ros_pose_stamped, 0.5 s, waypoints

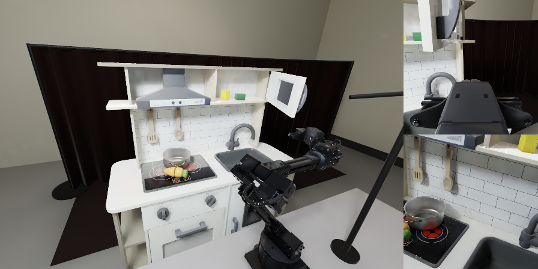R 154 -193 200, 90 -44 3, -44 -90 -1, 0. Camera -197 337 396, 84 -40 -37, -42 -91 3
pose: {position: {x: 0.1538, y: -0.1933, z: 0.2005}, orientation: {x: 0.678, y: -0.159, z: 0.700, w: 0.157}}
gripper: {position: 0.0000}

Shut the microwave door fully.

pose: {position: {x: 0.1437, y: -0.2065, z: 0.2844}, orientation: {x: 0.646, y: -0.123, z: 0.740, w: 0.138}}
